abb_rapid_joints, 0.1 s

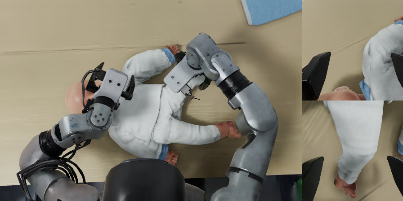R joints -87 -39 67 31 -3 -8 91, 311 -103 87, -16 0 -99, 75 65 -12, 78. L joints -41 53 -23 -39 -87 58 57, 311 96 136, 82 -19 -54, -36 -90 -22, 77. Camera 149 2 861, 12 1 -99, 0 -100 -1
T_ROB_R: MoveAbsJ [-87.3,-39.0,67.3,31.2,-3.3,-7.6,90.8], vmax, fine, tool0;
T_ROB_R: g_MoveTo 77.5;
T_ROB_L: MoveAbsJ [-41.2,52.6,-23.1,-38.7,-86.7,57.9,56.6], vmax, fine, tool0;
T_ROB_L: g_MoveTo 76.6;

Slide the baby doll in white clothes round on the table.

T_ROB_R: MoveAbsJ [-89.8,-39.3,69.6,33.4,-0.9,-8.8,89.8], vmax, fine, tool0;
T_ROB_R: g_MoveTo 77.7;
T_ROB_L: MoveAbsJ [-40.3,52.9,-22.7,-39.1,-86.4,57.4,56.4], vmax, fine, tool0;
T_ROB_L: g_MoveTo 77.1;
